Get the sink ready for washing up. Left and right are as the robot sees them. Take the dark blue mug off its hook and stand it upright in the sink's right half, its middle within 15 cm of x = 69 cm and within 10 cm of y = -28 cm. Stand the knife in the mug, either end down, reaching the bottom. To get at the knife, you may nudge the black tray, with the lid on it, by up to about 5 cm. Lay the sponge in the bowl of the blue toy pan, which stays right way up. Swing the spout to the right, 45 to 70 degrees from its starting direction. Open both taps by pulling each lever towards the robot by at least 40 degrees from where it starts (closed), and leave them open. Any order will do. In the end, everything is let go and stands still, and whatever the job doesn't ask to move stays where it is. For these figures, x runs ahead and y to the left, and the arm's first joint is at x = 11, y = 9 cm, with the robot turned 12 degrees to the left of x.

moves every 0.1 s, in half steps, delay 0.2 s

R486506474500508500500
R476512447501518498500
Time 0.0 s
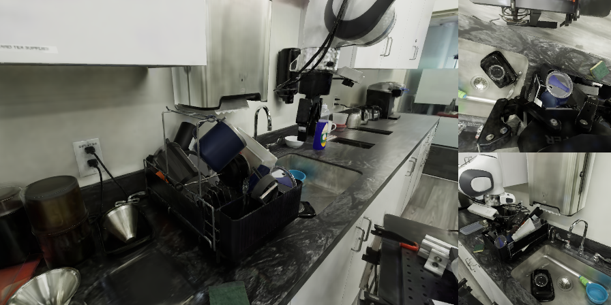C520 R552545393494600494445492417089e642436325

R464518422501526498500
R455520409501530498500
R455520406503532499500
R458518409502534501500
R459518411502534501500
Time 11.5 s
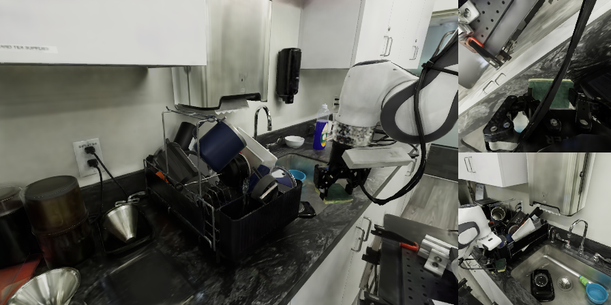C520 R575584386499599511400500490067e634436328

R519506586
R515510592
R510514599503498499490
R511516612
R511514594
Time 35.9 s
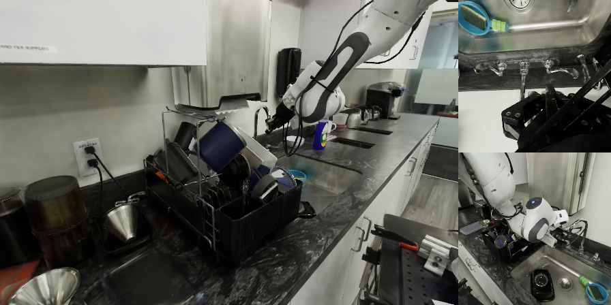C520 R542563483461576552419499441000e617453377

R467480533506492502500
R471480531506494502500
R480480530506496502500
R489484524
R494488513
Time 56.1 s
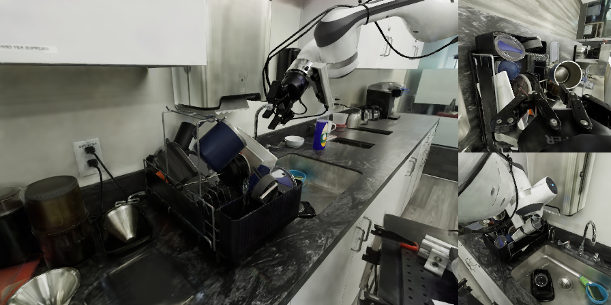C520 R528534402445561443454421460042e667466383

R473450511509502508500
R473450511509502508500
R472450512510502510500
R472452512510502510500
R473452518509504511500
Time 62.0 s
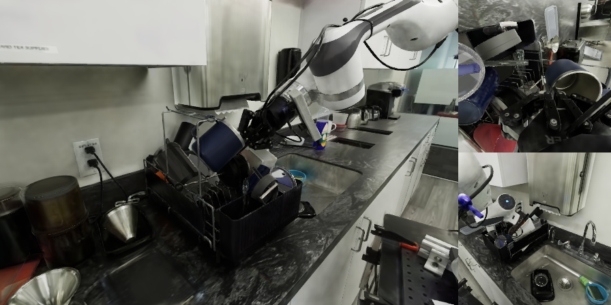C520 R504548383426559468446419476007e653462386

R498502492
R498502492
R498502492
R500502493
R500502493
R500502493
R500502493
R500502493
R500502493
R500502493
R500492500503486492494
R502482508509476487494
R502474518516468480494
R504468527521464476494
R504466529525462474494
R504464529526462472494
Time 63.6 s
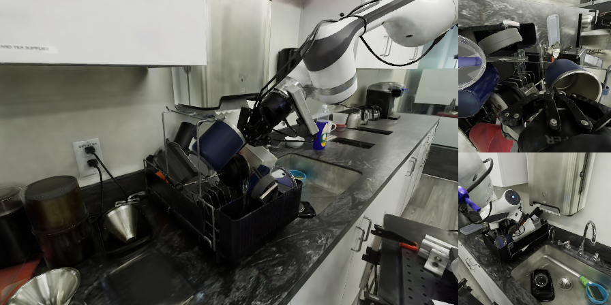C520 R504546385434563460446423468007e650460384

R501464530526462472495
R502464533525464474495
R506466531524466475495
R511464530523468477495
R523470513517476485495
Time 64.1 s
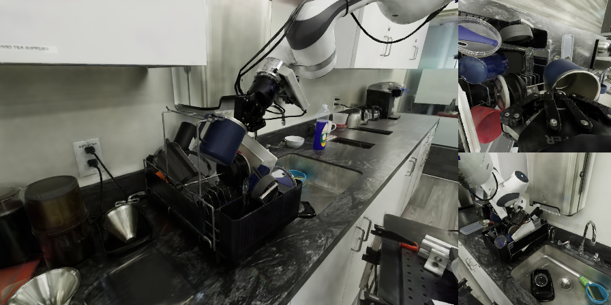C520 R505540388455577455445436446006e643453378

R537476496511486491495
R545482480507492497495
R554484471504494501495
R557486466503496502495
R558486465
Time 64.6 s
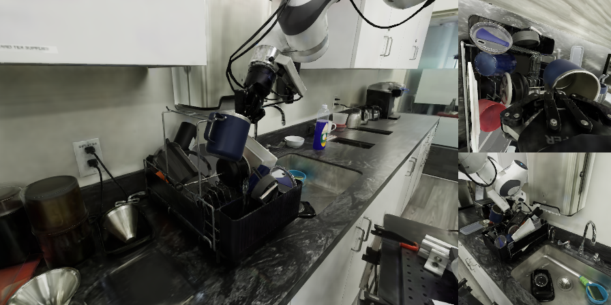C520 R509537387464583457445444438006e641449374

R558484465
R555480465
R564476471
R570472475
R578468507503500502495
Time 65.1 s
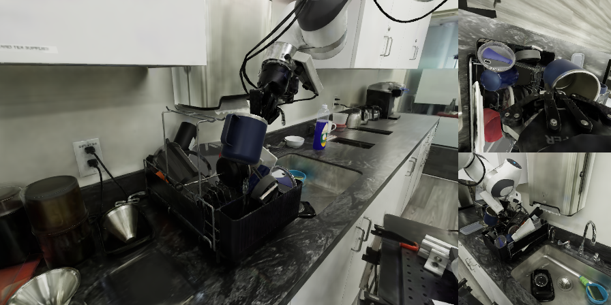C520 R519537381466584457445446437006e649448369

R577462536506502502495
R574460555507504500495
R568458568510506500495
R564458573511506498495
R560458575512506496495
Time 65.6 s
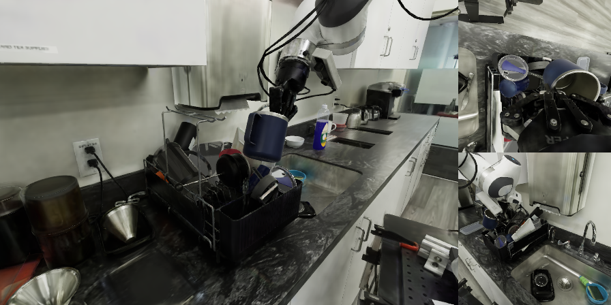C520 R532536386469586460442450436006e658448365

R545458562509504497495
R539460556508504498495
R534462550508504498495
R532466546510502500495
R530468542510502500495
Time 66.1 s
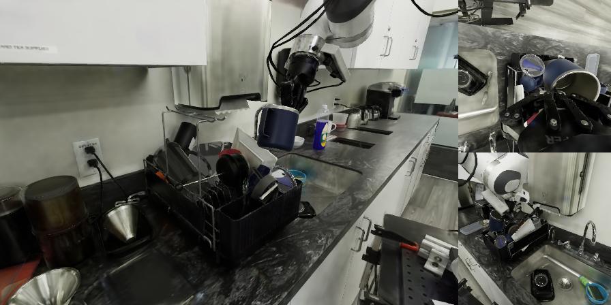C520 R540533397471589465437455437006e662449363

R526468537508502498495
R522470532507502500495
R520470531507500500495
R520472528507500500495
R520472528507500500495
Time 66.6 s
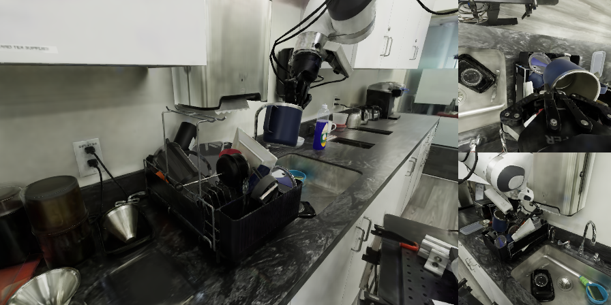C520 R544532402473590467435457437006e663449362

R520474528507500500495
R516474526506500502495
R513476521506500502495
R510478517506500502495
R509478516506498502495
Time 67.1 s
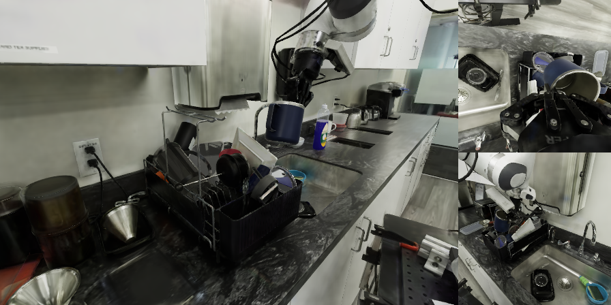C520 R546531404473591468434459437006e664449362

R510478514506498502495
R508478513
R507480512
R504486508
R503492502
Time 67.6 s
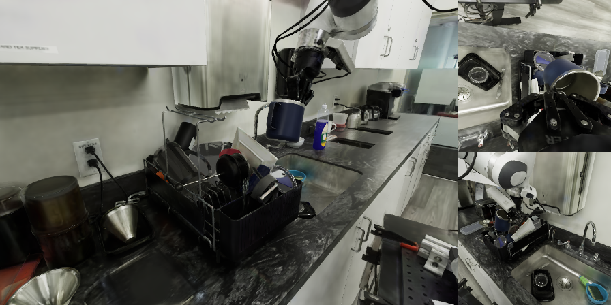C520 R546529406473591470434460437006e664449361

hold
hold
hold
hold
R499504504e501502503
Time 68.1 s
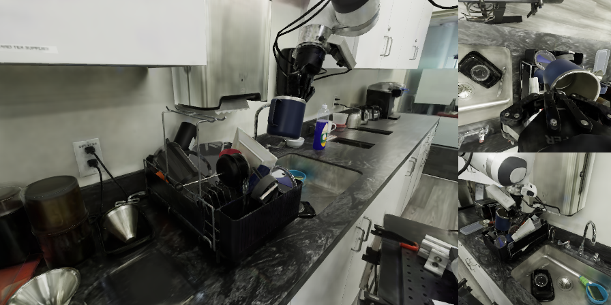C520 R547528406473592471435460435006e664449360

R499504516498502503495e500506510
R497508537498504506495e501510520
R495512564498508511495e501518534
R493520592497510515495e499526550
R488532613498514518495e498534567
R490548629496514519495e498544578
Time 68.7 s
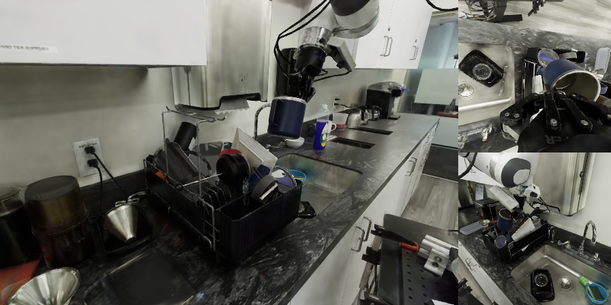C520 R549530413471591471434459437006e664450363

R496566640496516517495e494552588
R505588649496518517495e489558594
R513614654497518512495e482564597
R526640658498518506495e476570600
R539664655500518500495e466574600
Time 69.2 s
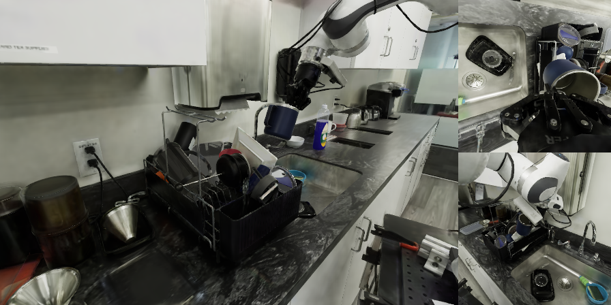C520 R553541440461588475431454444006e663456374

R551684649502518494495e458576597
R568698638503516488495e451576593
R584706630505512482495e446576587
R599706618509510477495e440576580
R608700608512506472495e436572573
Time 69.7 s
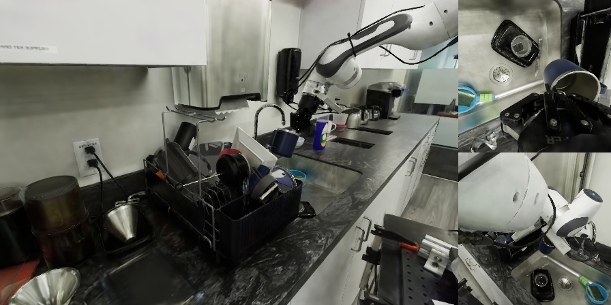C520 R569571469463591482423459451006e657467388

R616686596513502467495e434568564
R619668584514500466495e433564556
R618646576515496464495e434558547
R609624567515494464495e439552540
R597604556513492467495e443548534
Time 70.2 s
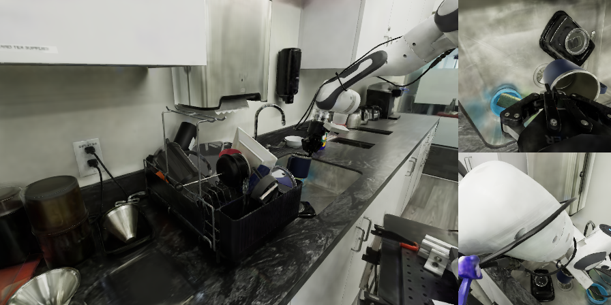C520 R595600489480598492415479451006e649477398

R579586544510492471495e449542528
R559572531509492477495e457536524
R538560516505494482495e466530518
R516552501502496489495e475524515
R501548491500496493495
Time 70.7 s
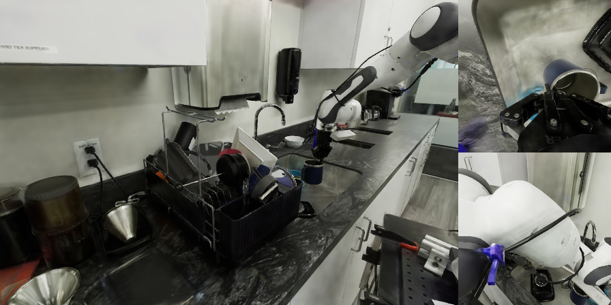C520 R613609500496600500415497447006e643482402

R496546485499496494495
R494546484498498496495
R494546481
R495546482
R494542484
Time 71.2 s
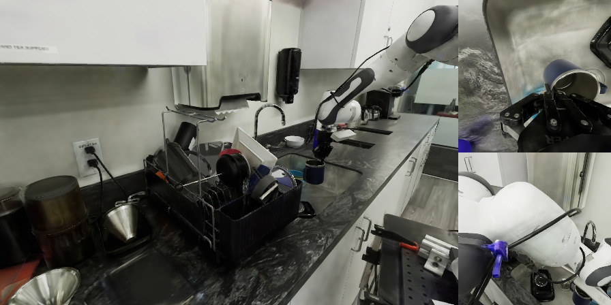C520 R614610501498600501415499447006e641483403

R495530487
R498512492
hold
R503490499
R503490499
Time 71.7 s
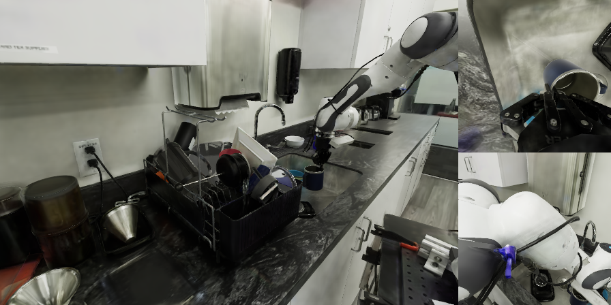C520 R612616499499600500416499445006e640485404

R504490498
R502490497
R502492497
R503494495
R502498494
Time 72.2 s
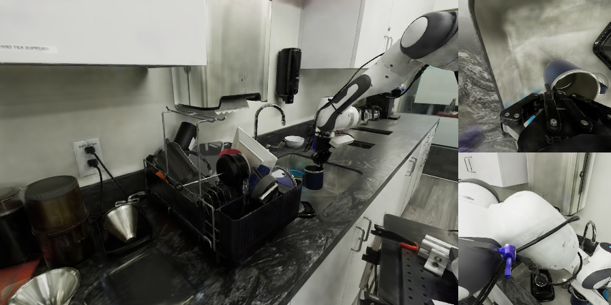C520 R612615500499600500416500446006e639485404

R501500491
R501502491
R501500491
R502500494
R502498497
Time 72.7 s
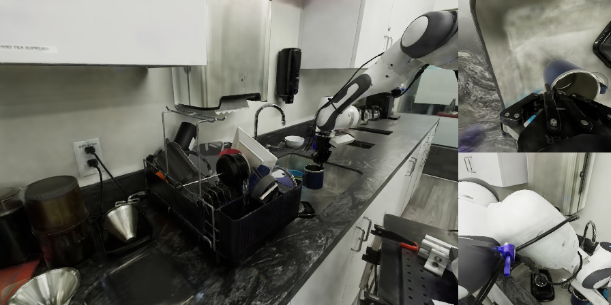C520 R613615500499600500416500446006e640485404

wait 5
R498506499
R497512501
R497518501
R497522501
R498528503
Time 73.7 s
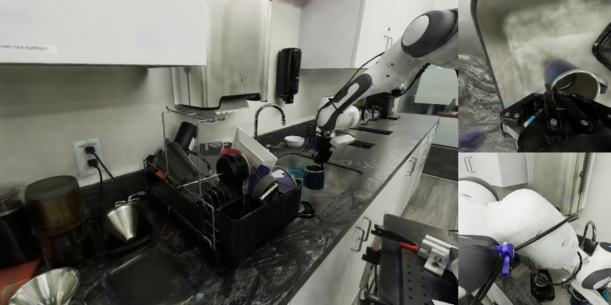C520 R613615499500600500416499446006e640484403

R498532506
R499534509
R498536511
R497536515
R498536518
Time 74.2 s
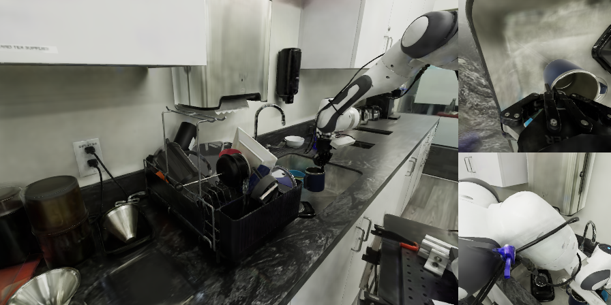C520 R613618497500600498416499446006e640485404

R495538521
R496538524
R495540525506500502495
R495540528506500502495
R495540528507500500495
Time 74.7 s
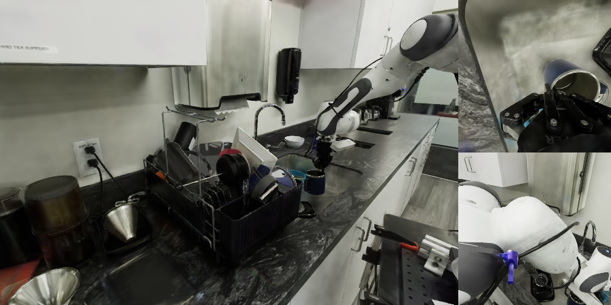C520 R613621496500600497416498446006e640487404

R494538530507500500495
R492538529507500500495
R492538529506502502495
R492538529
R492538529
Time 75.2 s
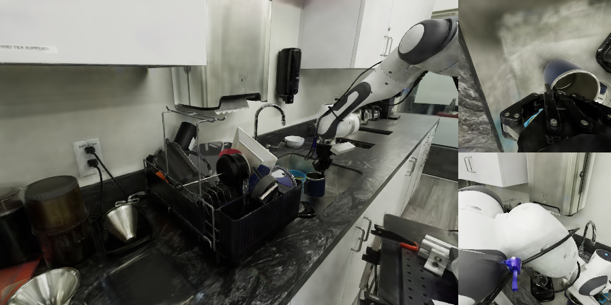C520 R614624496500600497416498446006e640489405

R492536529507500500495
R492536529506500499495
R494534527506500499495
R494534527506500499495
R494534527507500500495
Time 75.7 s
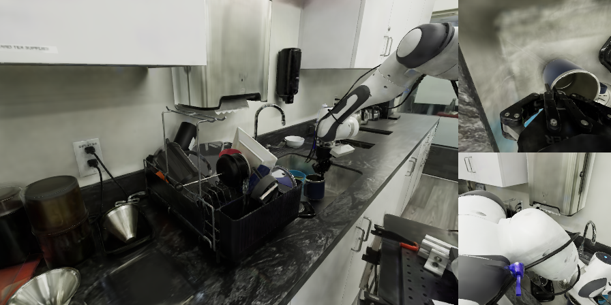C520 R614627496500600497416498446006e640491406

R494536527507500500495
R500500500500500500495
hold
hold
hold
hold
R500498500
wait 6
R498504499
R498506499
R498508499
R497510501
R496510502500500500525
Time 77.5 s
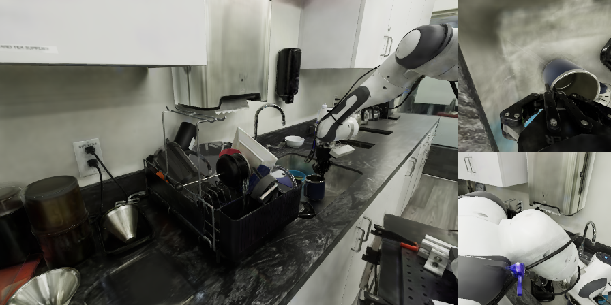C520 R614627496500600497416499446006e640491406

R496508502500500500525
R496508502502500501524
R496508502502500501519
R496510502502500501510
R496510502
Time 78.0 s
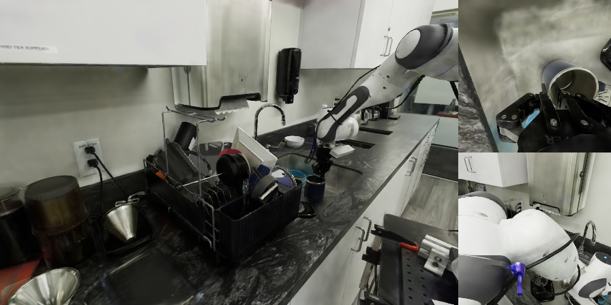C520 R614627496500600497416499446028e640491406

R496508502
R496508502
R498508503
R498506503
R498506503
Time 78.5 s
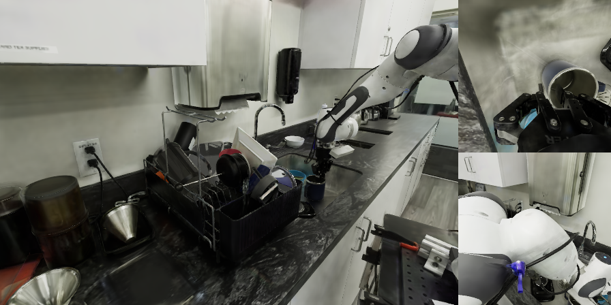C520 R614628496500600497416499446030e639491406

R498506503
R498504503
R499504502
hold
R497456501
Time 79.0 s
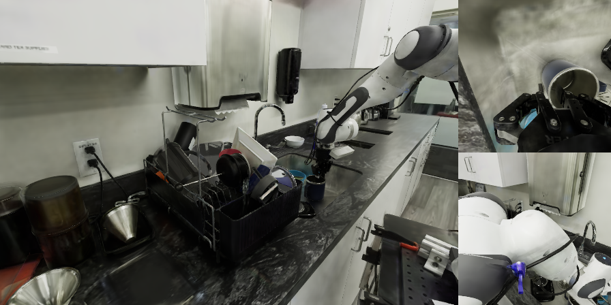C520 R613629496500600498416499446030e639491406

R493412500
R467406485497502501500
R443416463
R427438443493502500500
R420464433493504500500
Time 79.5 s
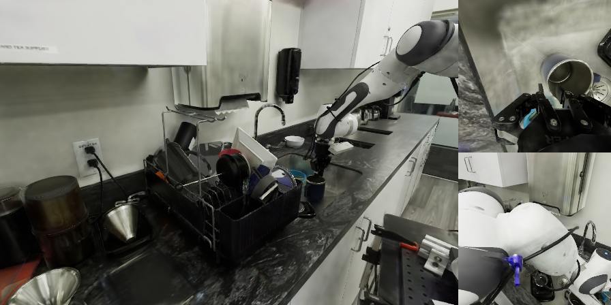C520 R610620498498600500416499446030e638488405

R418480429491504499500
R418488432494506498500
R417490436496506499500
R418488439496506499500
R419488442497506501500
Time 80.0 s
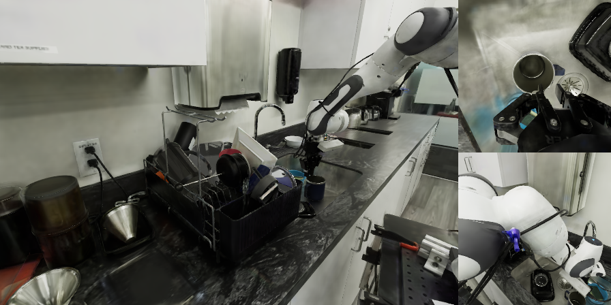C520 R593619489498600497415496447030e632483403

R417486444497506501500
R418486446497506501500
R416486445497506501500
R416486445500506500500
R416486445500506500500
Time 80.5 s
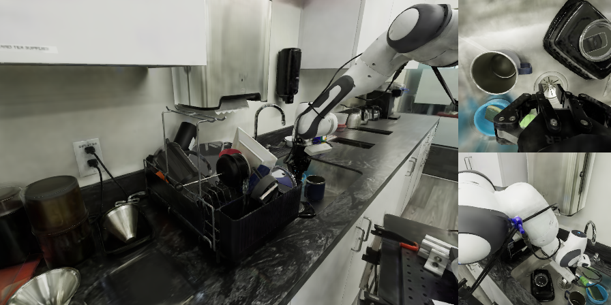C520 R576620480496600495414494449030e625482402

R418486446498508499500
R418486446497508501505
R418488449497506501505
R418490449497506501500
R417500451499506502500
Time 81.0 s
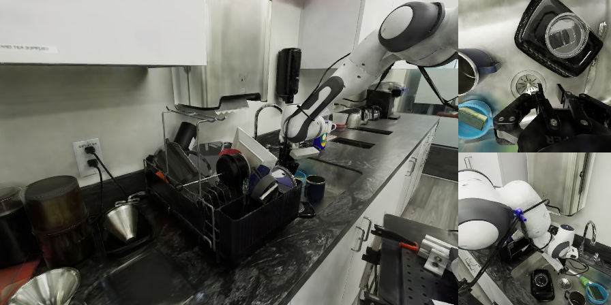C520 R560621471495600494413493451035e618482401

R415510454499506502500
R416520457499506502500
R418536464497506501500
R420546472497506501500
R425552483499506502500
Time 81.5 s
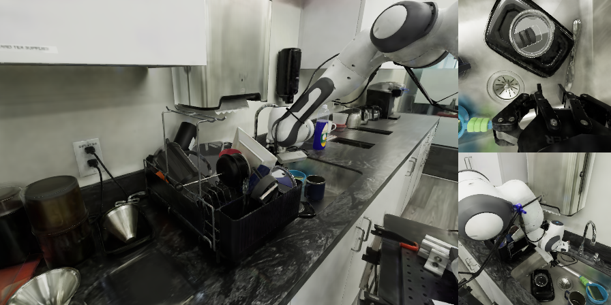C520 R544623462495600494412492452035e611484400

R443544495500506500500
R454540500
R462534506
R464530507
R467528506500504500500
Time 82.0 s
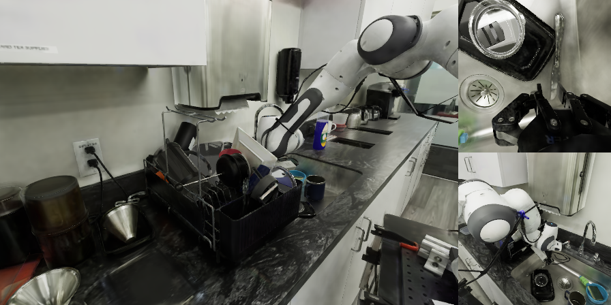C520 R534631458494599492412491454035e604490400

R472524505
R477520506
R479518505
R479516505
R479514505
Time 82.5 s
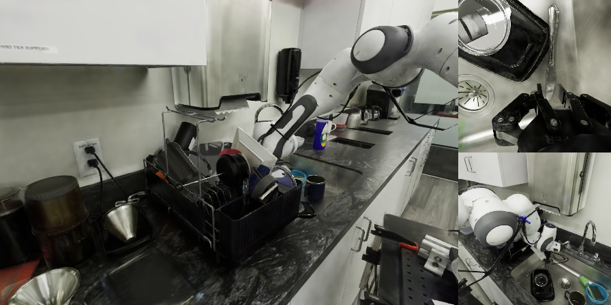C520 R529635457493599492412490454035e601495401

R481514504
R487510505
R491506506
R494504508
R496502509
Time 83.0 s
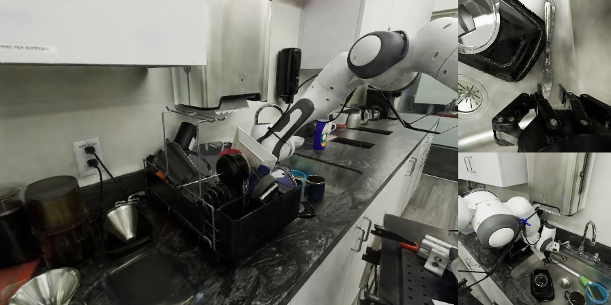C520 R527637456493599492412490454035e600497401

R498500506
hold
hold
hold
R504500498
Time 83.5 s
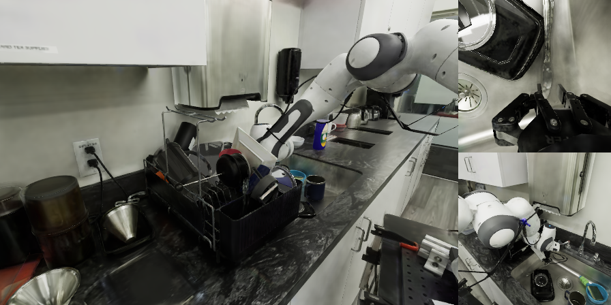C520 R526637458492599493411490456035e599498401

R504500498
hold
hold
hold
hold
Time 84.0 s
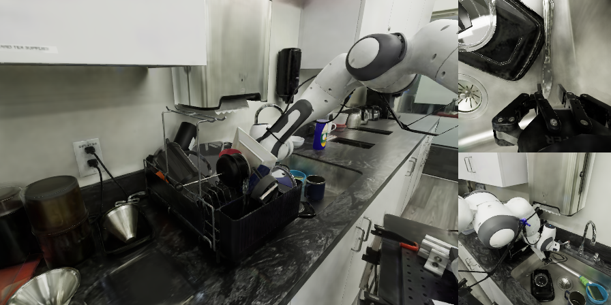C520 R526637457493599492411490456035e599499401

R498516499
R498530496
R495532497
R494536498503498499500
R493534500
R492532502
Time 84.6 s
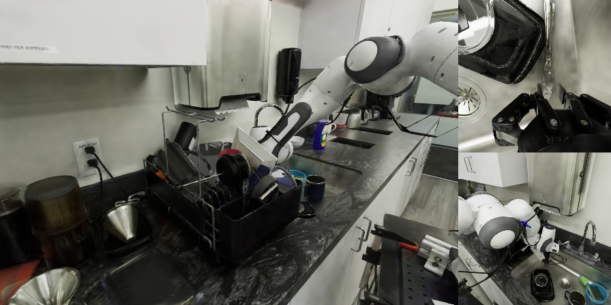C520 R526641456495600492411491455035e598501401

R491528503
R491522506
R490514508
R488508507
R488508507
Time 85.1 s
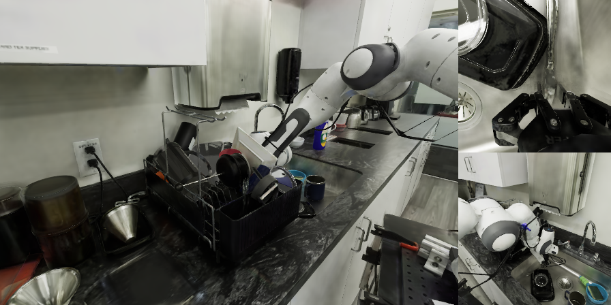C520 R527645455496600492411493454035e597504401

R489508505
R489510505
R491512503
R491514503
R491514503
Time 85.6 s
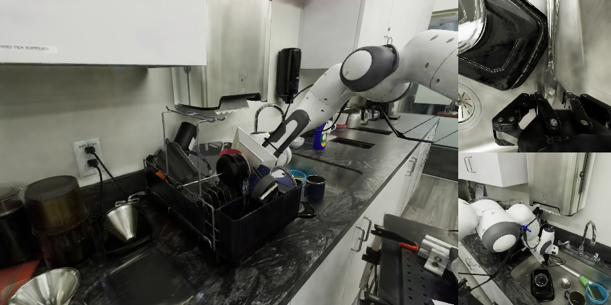C520 R526646456496600492411493454035e597505401

R489514505
R488514504
R488510504504498505493
R488508504504498505493
R489506502
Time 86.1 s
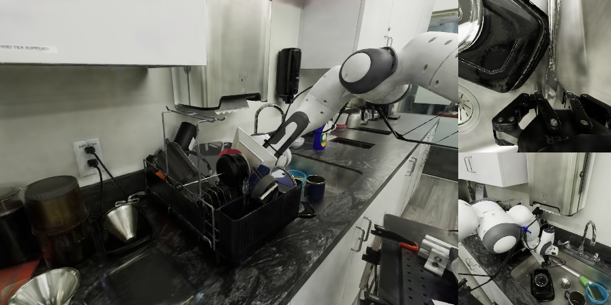C520 R527647456496600492411493454033e597506401

R489506502
R489506502
R492506502
R494506498
R495506497
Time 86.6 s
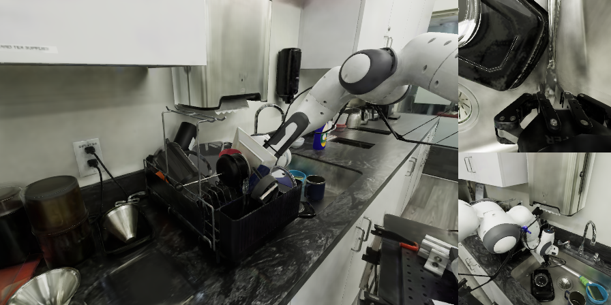C520 R526647456495600493411492454028e596506401

R498506496
R498506496
R499506494500498500494
R499506494500498500494
R499506494
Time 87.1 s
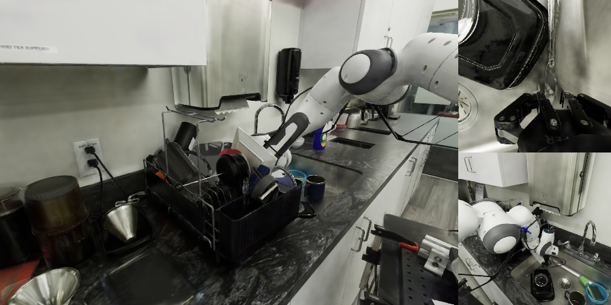C520 R525647457494600494411492454026e596506401

R500506493
R500506493
R500506493
R500506493
R500506493
R500506493
R500506493
R500506493498500499479
R500506493498500499479
R500502493497500501482
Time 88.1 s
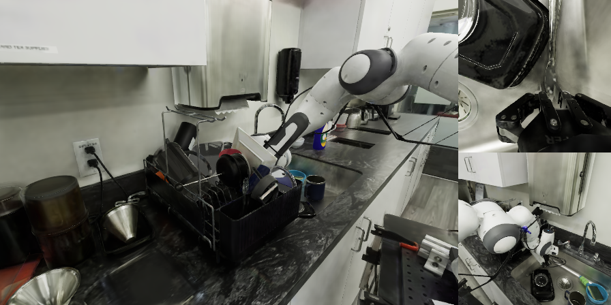C520 R525647457494600494412492454018e597506401

R500502493497500501482
R500502493497500501483
R500502493
R500502493
R500502493
R500502493
R500502493
R500502493
R500502493
R500502493
R500502493
R500502493
R500502493
R500502493
R504492491
R508482488
R518456484500502500490
R531430480504504501490
R547392481508508498490
R562356484511512498490
R559370492511510495490
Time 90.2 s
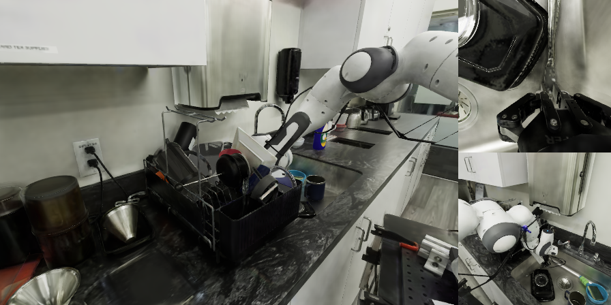C520 R526645455493600495412491454018e598502400

R575352500513512495490
R589344508516516494490
R579374505513514495490
R594368518522520493490
R605364528531526494490
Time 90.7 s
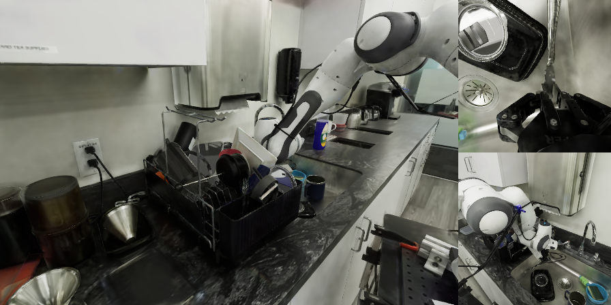C520 R532626456493600502409494458018e601484396

R586390523525522495490
R595390528531526494490
R598388538535530495490
R607384549542536495490
R611380554546538497490
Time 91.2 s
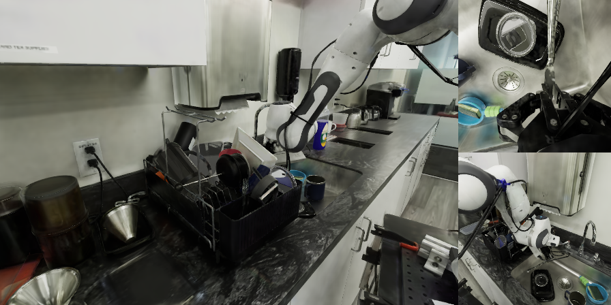C520 R546611463496598519405502469018e603470388

R611378554546540497490
R609380553546540500490
R601394547540538501490
R592406543538534502490
R579422537532530503490
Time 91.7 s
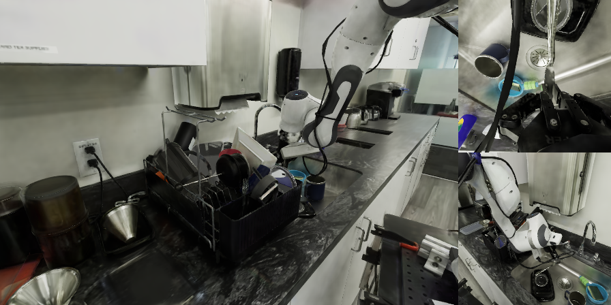C520 R564595476507589546401512491018e598461376

R577430540531528504490
R579438544531528504490
R577448547531528504490
R579456551532528503490
R578460556533528501490
